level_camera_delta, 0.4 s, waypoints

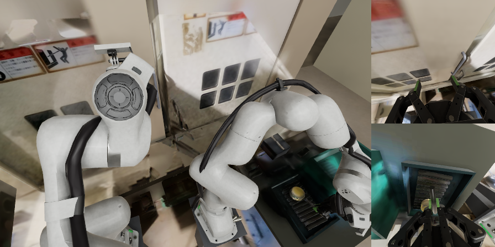R 622 953 262, -15 97 17, -76 -1 -65, 14. L -193 399 459, -28 61 74, 94 1 35, 88. Camera 1049, 0 77 63, 100 0 0

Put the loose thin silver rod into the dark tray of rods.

R499516496500500500486 L500500500
